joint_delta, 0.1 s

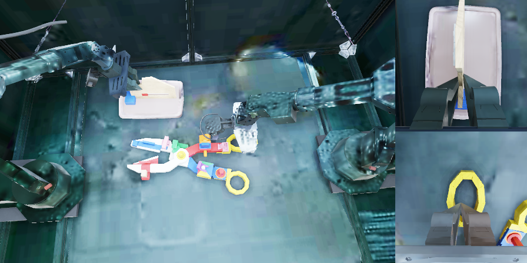R joints -18 10 26 0 52 -17, 102 -132 39, 0 1 -100, -100 0 0, 0. L joints 57 9 24 -26 47 -104, 292 188 79, -2 -39 -92, -100 7 -1, 6. Camera -168 27 795, 37 -3 -93, -9 -100 -1

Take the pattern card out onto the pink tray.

L501517510492487510494
